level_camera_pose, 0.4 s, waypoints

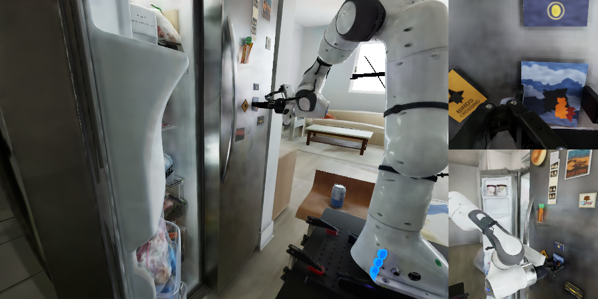R 168 104 1144, -82 1 57, 57 4 82, 64. Camera 1241, 1 30 95, 100 -3 0
R542526536418501557557504582064

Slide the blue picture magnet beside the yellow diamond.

R542526535417501556556504583087
